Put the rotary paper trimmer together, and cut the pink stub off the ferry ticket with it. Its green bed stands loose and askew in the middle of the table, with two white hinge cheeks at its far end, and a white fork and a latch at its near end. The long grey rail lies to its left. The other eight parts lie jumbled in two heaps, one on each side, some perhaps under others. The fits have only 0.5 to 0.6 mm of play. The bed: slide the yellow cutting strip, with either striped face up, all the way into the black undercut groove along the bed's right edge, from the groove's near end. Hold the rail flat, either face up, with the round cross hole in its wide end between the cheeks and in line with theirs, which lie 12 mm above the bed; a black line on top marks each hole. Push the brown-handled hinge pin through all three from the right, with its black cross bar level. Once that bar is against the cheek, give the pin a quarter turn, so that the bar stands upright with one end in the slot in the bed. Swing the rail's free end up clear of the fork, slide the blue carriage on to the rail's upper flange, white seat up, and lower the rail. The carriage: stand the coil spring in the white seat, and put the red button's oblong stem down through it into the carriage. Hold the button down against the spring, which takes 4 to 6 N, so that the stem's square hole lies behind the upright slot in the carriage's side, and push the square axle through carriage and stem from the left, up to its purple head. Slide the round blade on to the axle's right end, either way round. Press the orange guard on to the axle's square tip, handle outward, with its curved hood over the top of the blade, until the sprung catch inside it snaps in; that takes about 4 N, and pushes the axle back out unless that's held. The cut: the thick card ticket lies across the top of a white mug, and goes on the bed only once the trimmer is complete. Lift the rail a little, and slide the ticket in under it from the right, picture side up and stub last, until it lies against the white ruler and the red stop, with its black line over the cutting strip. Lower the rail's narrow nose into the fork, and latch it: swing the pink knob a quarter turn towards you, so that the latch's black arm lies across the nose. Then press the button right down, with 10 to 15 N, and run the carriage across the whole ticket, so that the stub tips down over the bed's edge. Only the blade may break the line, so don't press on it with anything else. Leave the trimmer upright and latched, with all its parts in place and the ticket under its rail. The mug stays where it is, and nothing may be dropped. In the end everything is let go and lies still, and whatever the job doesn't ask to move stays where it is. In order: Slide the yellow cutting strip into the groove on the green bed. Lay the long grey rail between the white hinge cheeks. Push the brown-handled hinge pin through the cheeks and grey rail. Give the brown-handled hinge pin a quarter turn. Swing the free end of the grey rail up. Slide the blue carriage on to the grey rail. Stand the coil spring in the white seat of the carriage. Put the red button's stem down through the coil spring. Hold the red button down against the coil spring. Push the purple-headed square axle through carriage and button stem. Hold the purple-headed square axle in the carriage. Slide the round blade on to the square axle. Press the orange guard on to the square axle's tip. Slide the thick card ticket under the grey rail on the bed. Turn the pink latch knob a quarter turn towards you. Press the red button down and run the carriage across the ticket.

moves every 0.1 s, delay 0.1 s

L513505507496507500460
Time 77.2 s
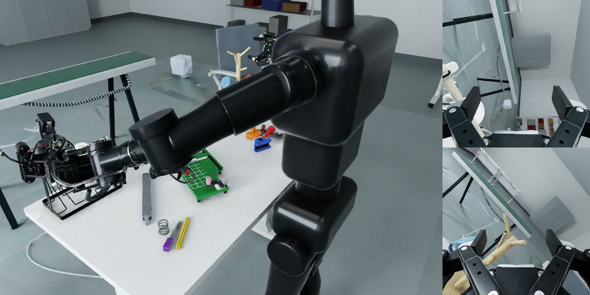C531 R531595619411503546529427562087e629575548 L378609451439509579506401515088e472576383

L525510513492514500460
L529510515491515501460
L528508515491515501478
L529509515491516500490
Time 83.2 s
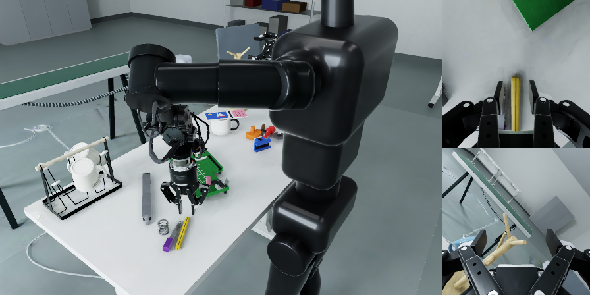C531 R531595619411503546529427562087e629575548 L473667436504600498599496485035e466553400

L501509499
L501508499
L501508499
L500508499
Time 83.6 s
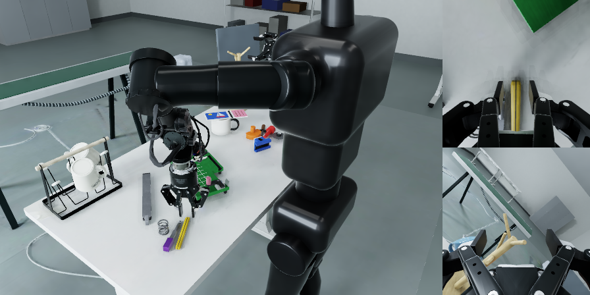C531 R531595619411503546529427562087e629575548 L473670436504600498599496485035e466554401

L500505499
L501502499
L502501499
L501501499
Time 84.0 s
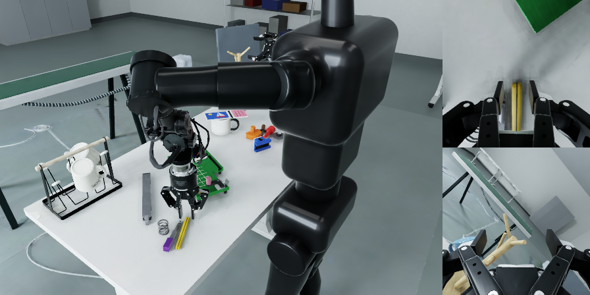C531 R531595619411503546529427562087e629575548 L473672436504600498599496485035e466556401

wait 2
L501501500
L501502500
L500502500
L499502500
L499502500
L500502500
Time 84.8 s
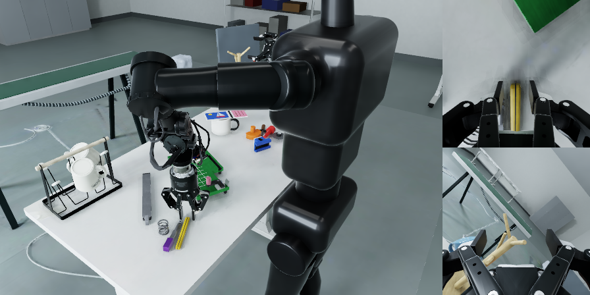C531 R531595619411503546529427562087e629575548 L473672435504600498599496485035e466556401

L500502500
L500502500
L500502500
L499502500
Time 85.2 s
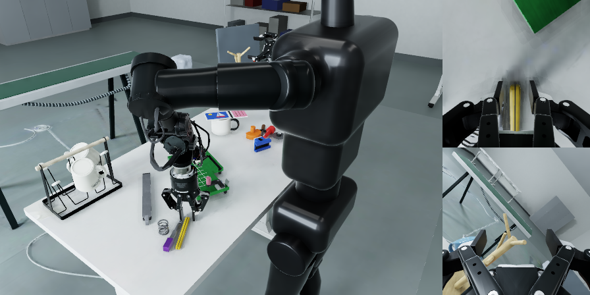C531 R531595619411503546529427562087e629575548 L474673435504600498599495485035e466557402

L499502500
L500502500
L500500500
hold
L500499500
L500498500
L500497499
L500498500
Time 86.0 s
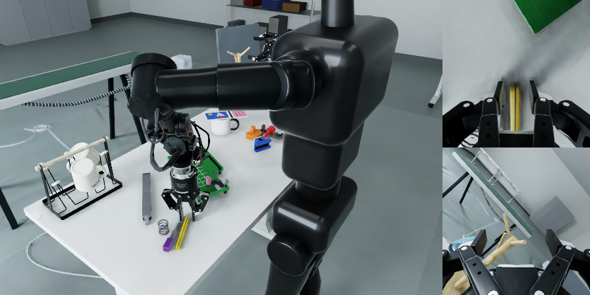C531 R531595619411503546529427562087e629575548 L474673436504600498599495485035e466557402

L498499500
hold
L499499500500500500466
L499499500500500500466
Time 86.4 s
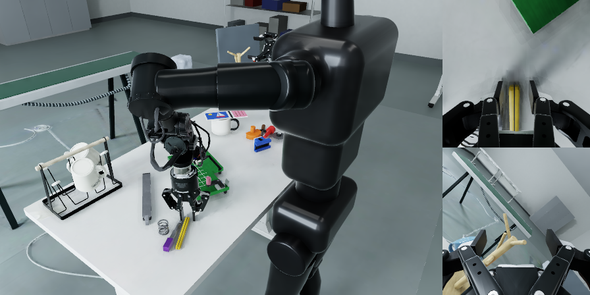C531 R531595619411503546529427562087e629575548 L474673436504600498599495485035e466557402

L499499500500500500479
L499499500500500500488
L499500499500500500488
L499500499500500500488
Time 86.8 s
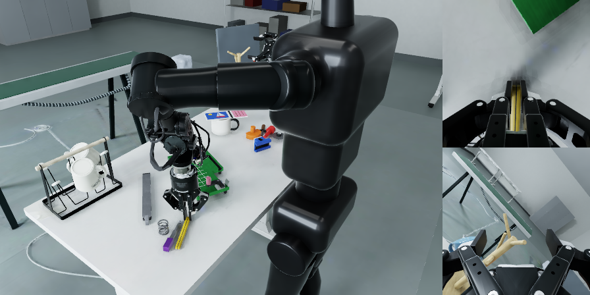C531 R531595619411503546529427562087e629575548 L474673436504600498599495485013e466556402

hold
L500483500
L501465500
L510463502501504501490
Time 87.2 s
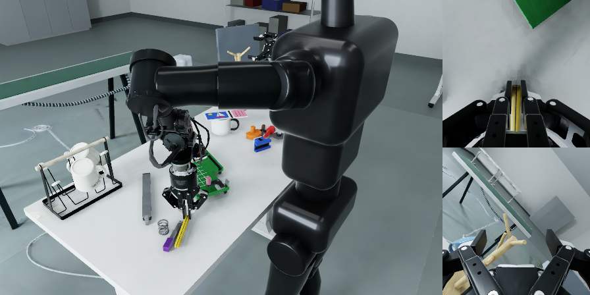C531 R531595619411503546529427562087e629575548 L474668435504600497599495485013e466554400

L519469503501509501490
L529485501500513499490
L533497501501515500490
L524502499500510500490e500496515
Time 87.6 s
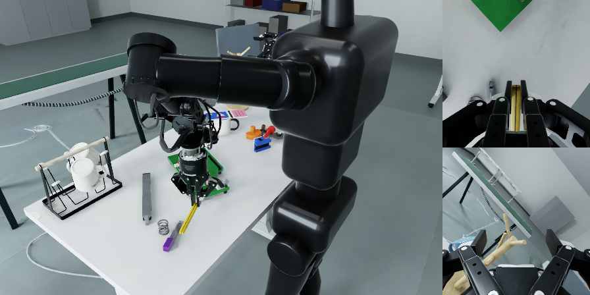C531 R531595619411503546529427562087e629575548 L482659435503600498596496472013e467547399

L526507498499510499490e500500520
L525509501500513500490
L525508500500510499490
L514513498500505499490
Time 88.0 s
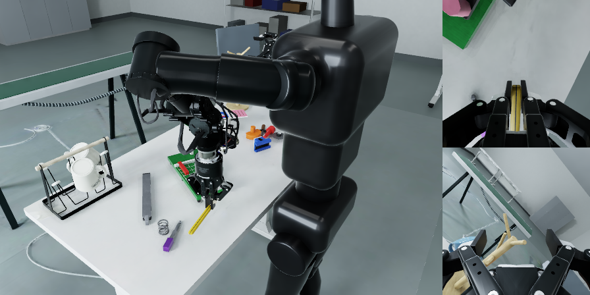C531 R531595619411503546529427562087e629575548 L491661435502600497590497457013e467548405

L507516499
L504516498
L504513499e501508510
L503509499e501504509
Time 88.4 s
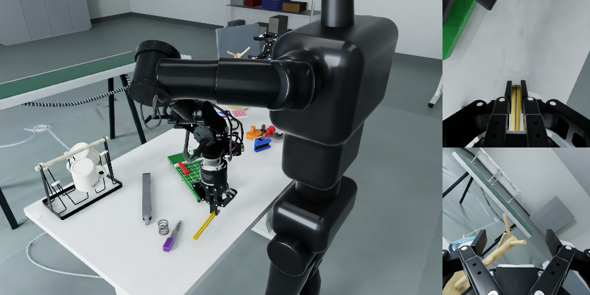C531 R531595619411503546529427562087e629575548 L494667434503600497589496455013e467553407

L502507500
L501507500
L502508499
L501506500
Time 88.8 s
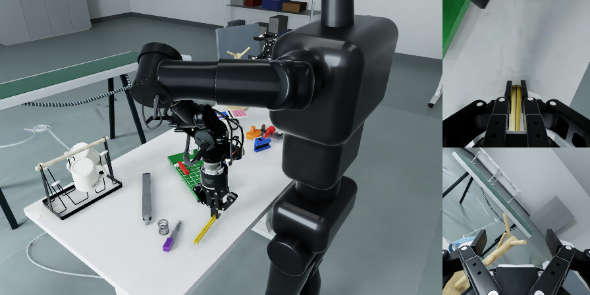C531 R531595619411503546529427562087e629575548 L494670434503600497589496455013e467554410

L501506500
L502507500
L503505499
L502502500
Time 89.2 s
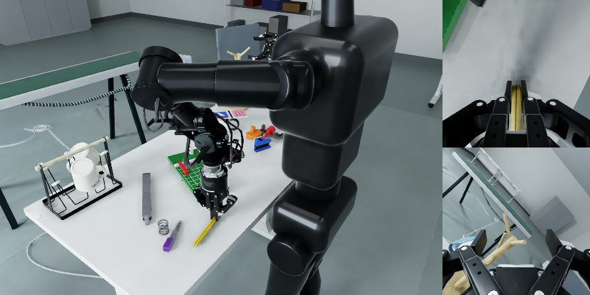C531 R531595619411503546529427562087e629575548 L494672434503600497589496455013e467556410

hold
hold
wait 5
L500500500500500500516
L500500500500500500516
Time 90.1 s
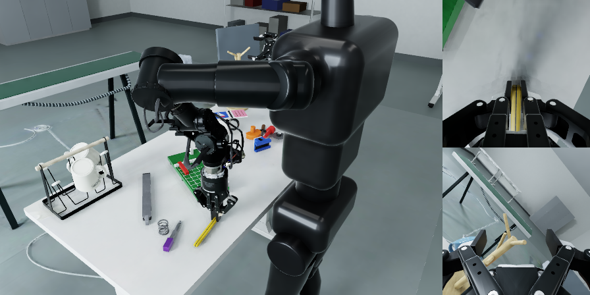C531 R531595619411503546529427562087e629575548 L494672434503600497589496454014e467557411

L500500500500500500513
hold
hold
hold
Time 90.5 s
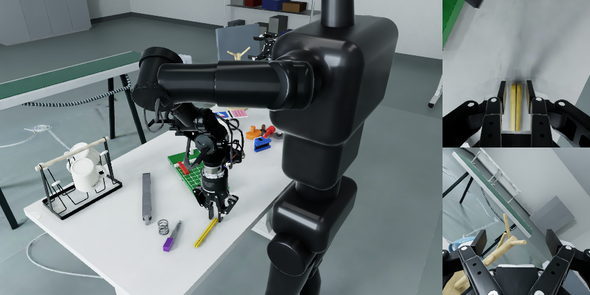C531 R531595619411503546529427562087e629575548 L494672434503600497589496454028e467555410

hold
L500479499
L499458498
L489458485501500501506
L481467471501500501506
L486487475
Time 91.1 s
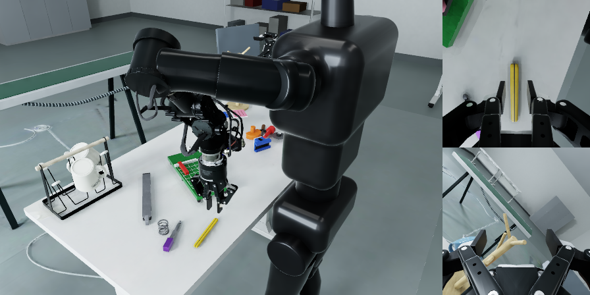C531 R531595619411503546529427562087e629575548 L492659429503600496588495453031e467546404

L492503490
L497508494
L497508494
L498507495
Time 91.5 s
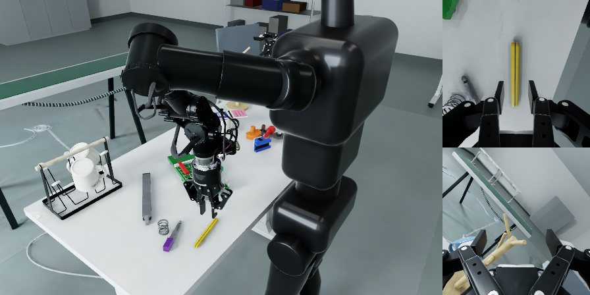C531 R531595619411503546529427562087e629575548 L489659424503600497588496454033e467543397

L498506495
L498506495
L498506495
L499504496
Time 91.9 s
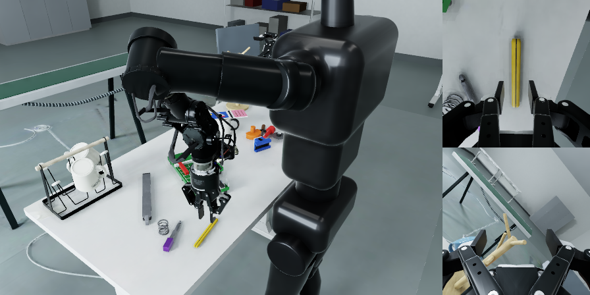C531 R531595619411503546529427562087e629575548 L488662423503600497589496454033e467544397

L500502498
hold
hold
hold
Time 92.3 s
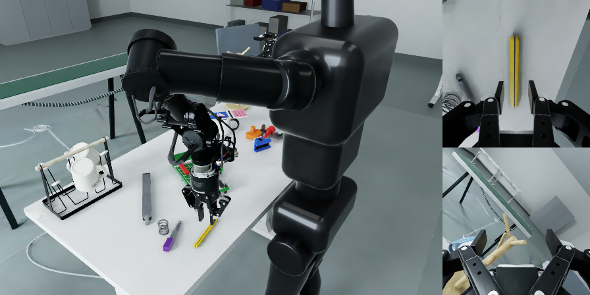C531 R531595619411503546529427562087e629575548 L488663422503600497589496454033e467546397

hold
L499507500
L499513500
L500514500
L501508500
L500506500
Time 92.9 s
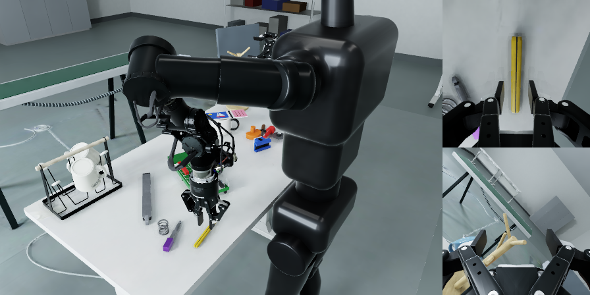C531 R531595619411503546529427562087e629575548 L487667422503600497589496454033e466549398

L500507501
L500508500
L500507500
L500507500
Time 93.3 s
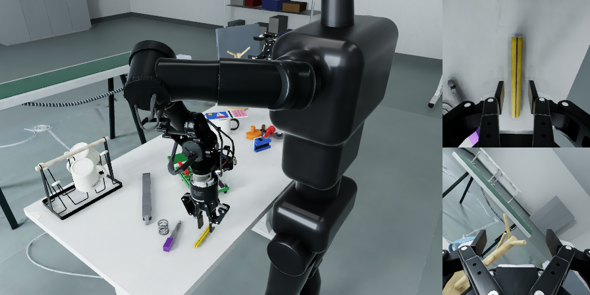C531 R531595619411503546529427562087e629575548 L487670422503600497589496454033e466551399

L500507501
L501504501
hold
hold
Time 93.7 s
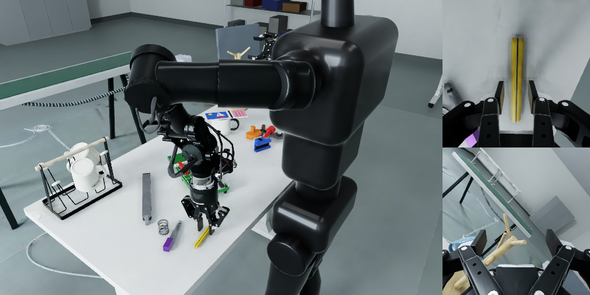C531 R531595619411503546529427562087e629575548 L487672422503600497589496454033e466552400

hold
L500501501
L500502500
hold
L500502500
L500502500
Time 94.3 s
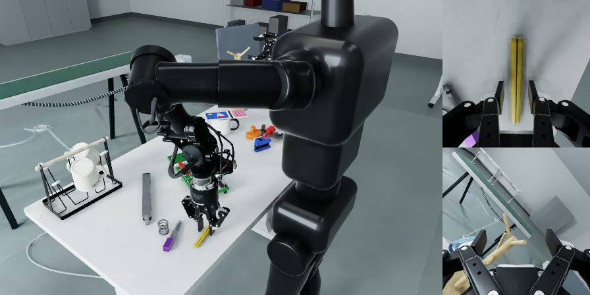C531 R531595619411503546529427562087e629575548 L487672422503600497589496454033e466553400

L500502500
L500502501
L499502501
L500502500
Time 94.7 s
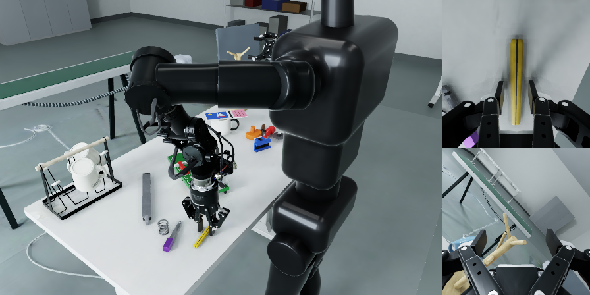C531 R531595619411503546529427562087e629575548 L487673422503600497589496454033e466554401

L500502500
L500502500
L500500500
hold
L500499500
L500498500
L500498499
L499498500
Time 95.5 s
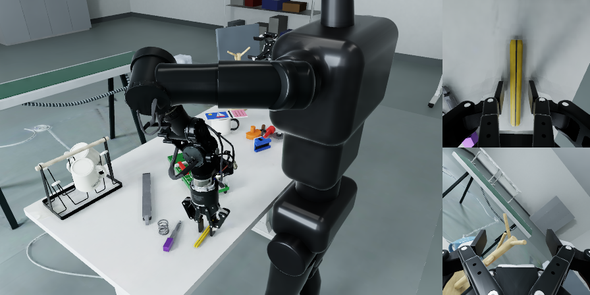C531 R531595619411503546529427562087e629575548 L488673422503600497589496454034e466554401

L498499500
L499499499500500500467
L499499499500500500467
L499499499500500500480
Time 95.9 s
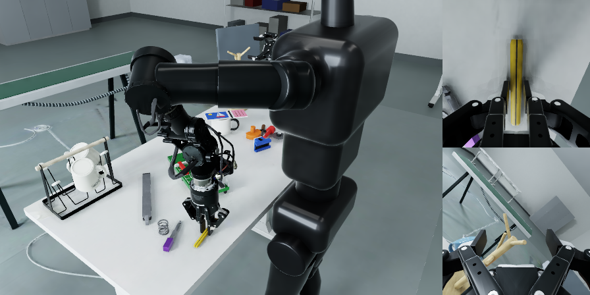C531 R531595619411503546529427562087e629575548 L487673422503600497589496454017e466553401

L500499500500500500488
L500500500500500500488
L500500500500500500488
hold
L500481500
L500462501
L501456512501494501490
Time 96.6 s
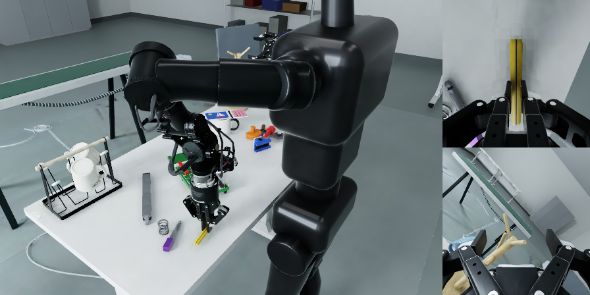C531 R531595619411503546529427562087e629575548 L488668421504600496589495454013e466550399

L503457522501490501490
L506468530501488501490
L507480534501486501490
L507488526501491501490
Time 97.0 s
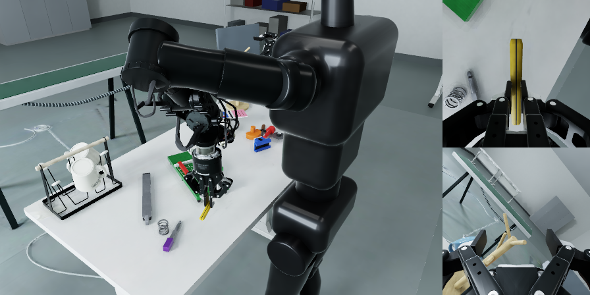C531 R531595619411503546529427562087e629575548 L490653430504600497595495470013e468541398

L507492527501490501490
L509493531500486501490e503495534
L506496526500491501490e504492531
L505498525500491501490
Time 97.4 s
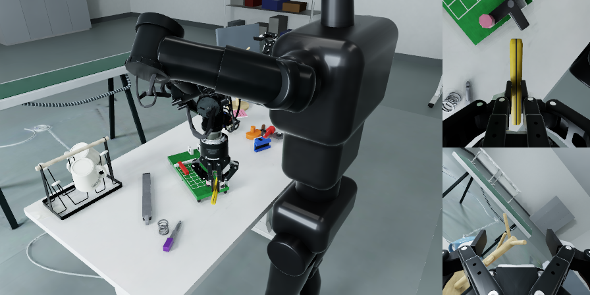C531 R531595619411503546529427562087e629575548 L495650439504600498599495487013e468540406

L508499530500486501490
L507499525501491501490
L507501525500491501490e513491534
L509501531500486501490e518489541
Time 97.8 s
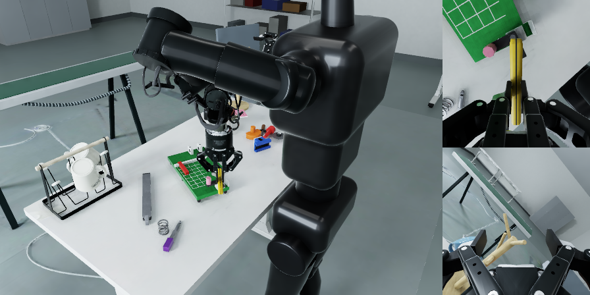C531 R531595619411503546529427562087e629575548 L498649450504600498600496505013e471539418

L505500526500491502490
L506504524500491501490
L508507530500486501490
L509506524500490500490e520496531
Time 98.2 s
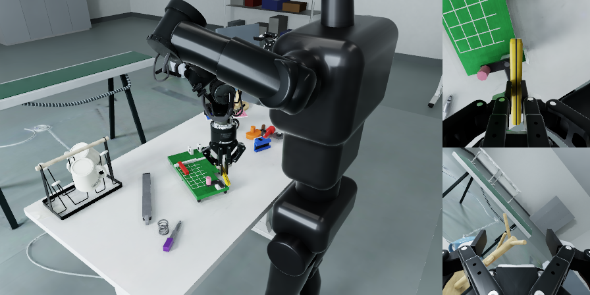C531 R531595619411503546529427562087e629575548 L501650462503600499597497524013e477537430

L509511522500491500490e522498531
L505514526500489502490
L507515524500490501490
L506518515500494500490
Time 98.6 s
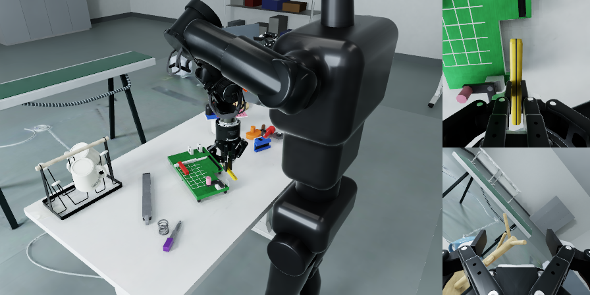C531 R531595619411503546529427562087e629575548 L505654472503600500591497540013e484539440

L504519509500496500490e510513514
L503517505499497500490e509511512
L502511504
L501510501
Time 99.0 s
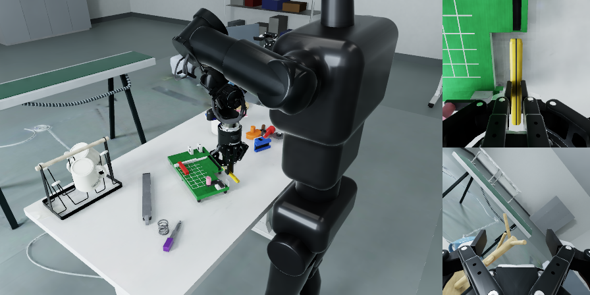C531 R531595619411503546529427562087e629575548 L506660476503600500589498546013e487545445

L500510499
L501509498
L501509499
L500509499
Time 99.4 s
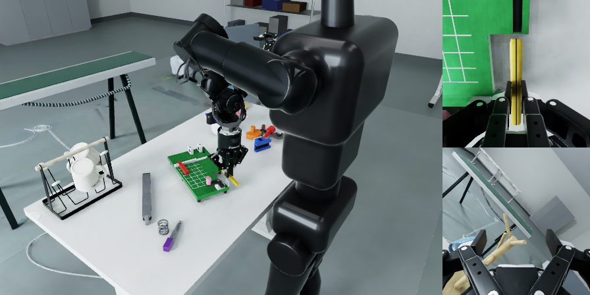C531 R531595619411503546529427562087e629575548 L506664476503600500589498546013e487547446

L500508499
L501507499
L501504500
L501502500
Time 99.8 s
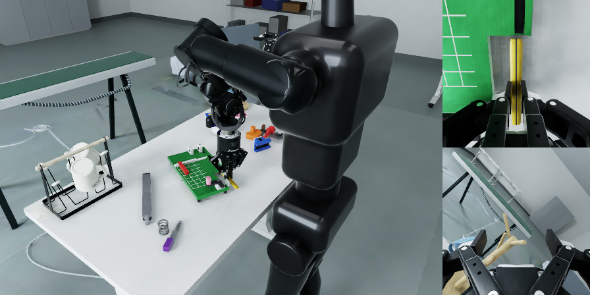C531 R531595619411503546529427562087e629575548 L505666476503600500589498546013e487550446

hold
L502501499
L502501499
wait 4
L499500501500499500508
L498500503
L498500504
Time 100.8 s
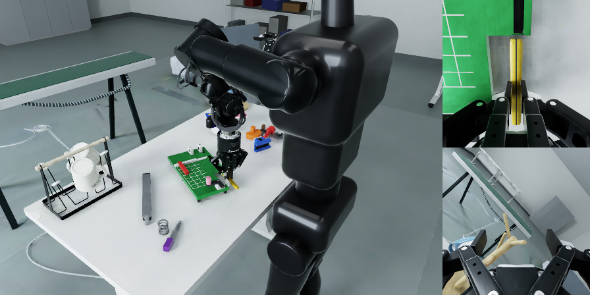C531 R531595619411503546529427562087e629575548 L505667476503600500589498546013e487550446

L498500504
L498500504
L497500505
L496499507
